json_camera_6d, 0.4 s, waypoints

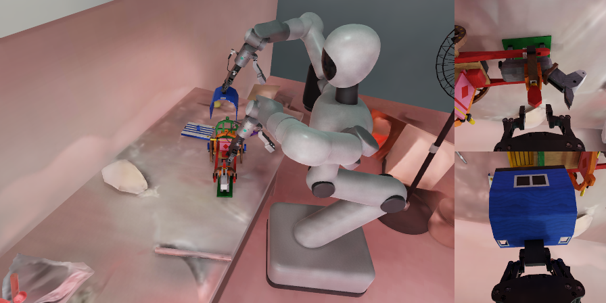R -13 -298 1302, -49 60 63, -10 68 -73, 30. L 6 20 1200, -42 67 61, -5 66 -75, 34. Camera 1016, 0 -75 -66
{"right": {"position": [-0.013, -0.298, 1.302], "rotation": [0.865, 0.419, 0.277, -0.096, 0.678, -0.728], "gripper": 0.030}, "left": {"position": [0.006, 0.020, 1.200], "rotation": [0.905, 0.348, 0.242, -0.052, 0.657, -0.752], "gripper": 0.034}}

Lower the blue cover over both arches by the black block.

{"right": {"position": [0.000, -0.222, 1.271], "rotation": [0.868, 0.381, 0.319, -0.035, 0.687, -0.726], "gripper": 0.000}, "left": {"position": [0.006, 0.020, 1.200], "rotation": [0.905, 0.349, 0.242, -0.052, 0.656, -0.753], "gripper": 0.034}}
